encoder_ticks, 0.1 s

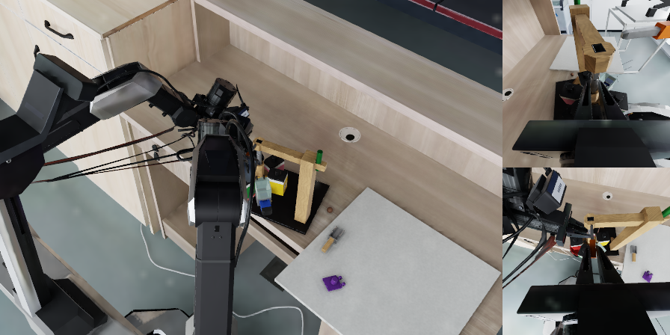R joints 44 119 -59 -29 -28 12, 411 -49 247, 80 19 -57, 24 -97 0, 9. L joints -23 156 -110 -17 -58 34, 482 -29 169, 5 -96 -27, -100 -5 0, 12. Camera -151 -547 1073, 50 43 -75, 65 -76 0
2548,3401,1372,1719,1730,2188,9,1782,3822,800,1860,1388,2433,12

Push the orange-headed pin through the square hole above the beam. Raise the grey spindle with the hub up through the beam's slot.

2548,3401,1372,1719,1730,2188,0,1781,3809,800,1872,1389,2433,0
